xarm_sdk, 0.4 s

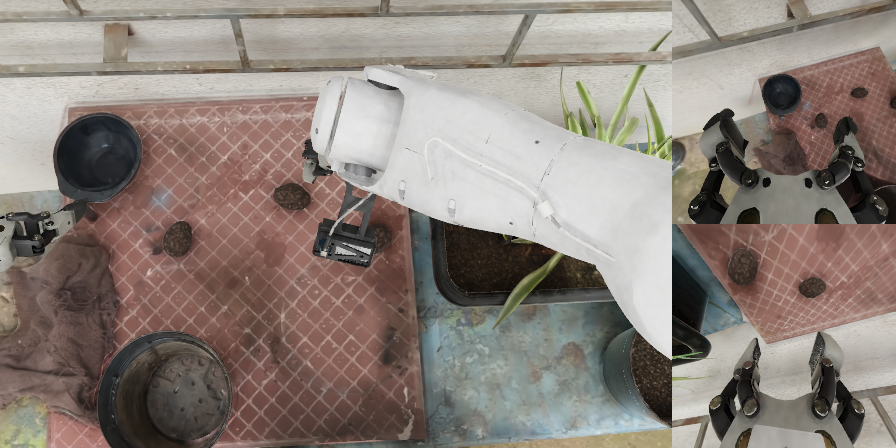R 506 -14 153, 17 10 -98, 21 97 13, 72. L 461 348 230, 79 -21 -58, -25 -97 1, 120. Camera 222 1 935, 26 -1 -97, -2 -100 0
right.set_servo_cartesian([505.5, -13.5, 153.2, 172.2, 8.3, 166.5])
right.set_gripper_position(508)
left.set_servo_cartesian([461.1, 347.7, 229.7, 178.8, -54.9, -13.5])
left.set_gripper_position(850)

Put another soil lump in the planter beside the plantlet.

right.set_servo_cartesian([509.6, 36.1, 124.9, 169.5, 8.9, 162.5])
right.set_gripper_position(553)
